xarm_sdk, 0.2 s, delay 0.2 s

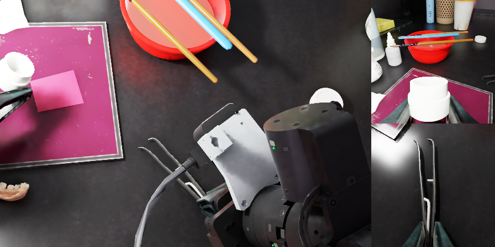R 223 -203 15, 45 30 -84, 55 -83 0, 11. L 337 -18 64, 45 -88 -14, -89 -45 1, 31. Camera 3 3 713, 39 -25 -89, -15 -97 20
right.set_servo_cartesian([222.9, -202.9, 15.2, -179.7, -33.1, 33.4])
right.set_gripper_position(92)
left.set_servo_cartesian([337.1, -17.7, 64.1, 176.5, -81.7, -59.7])
left.set_gripper_position(268)

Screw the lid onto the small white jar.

right.set_servo_cartesian([221.4, -203.8, 33.9, -179.7, -32.9, 33.3])
right.set_gripper_position(332)
left.set_servo_cartesian([304.5, -53.0, 84.3, 176.5, -82.4, -64.3])
left.set_gripper_position(165)
